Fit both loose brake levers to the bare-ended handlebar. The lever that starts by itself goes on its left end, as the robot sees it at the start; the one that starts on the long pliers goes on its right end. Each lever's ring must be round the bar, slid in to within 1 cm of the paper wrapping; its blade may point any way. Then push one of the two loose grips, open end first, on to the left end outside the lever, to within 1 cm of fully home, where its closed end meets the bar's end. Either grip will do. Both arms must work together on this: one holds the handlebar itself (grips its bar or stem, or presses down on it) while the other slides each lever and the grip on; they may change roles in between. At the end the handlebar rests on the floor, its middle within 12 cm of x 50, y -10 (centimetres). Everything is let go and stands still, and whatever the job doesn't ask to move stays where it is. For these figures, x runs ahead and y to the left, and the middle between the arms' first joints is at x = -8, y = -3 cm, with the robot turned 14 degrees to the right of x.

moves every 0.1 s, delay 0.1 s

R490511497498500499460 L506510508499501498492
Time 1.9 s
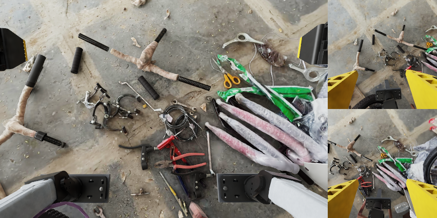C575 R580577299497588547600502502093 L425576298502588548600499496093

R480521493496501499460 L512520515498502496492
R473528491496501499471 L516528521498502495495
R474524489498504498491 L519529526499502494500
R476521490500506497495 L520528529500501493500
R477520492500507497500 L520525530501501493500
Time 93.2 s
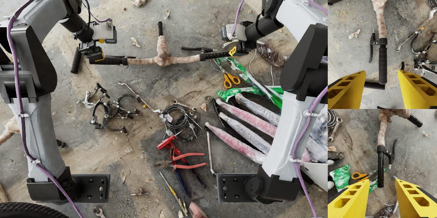C575 R567661356457589511489483598048 L443661351527596502509500400061

hold
hold
hold
hold
hold
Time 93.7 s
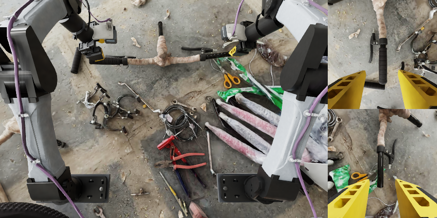C575 R567661356457589511489483598048 L443661351527596502509500400061

done
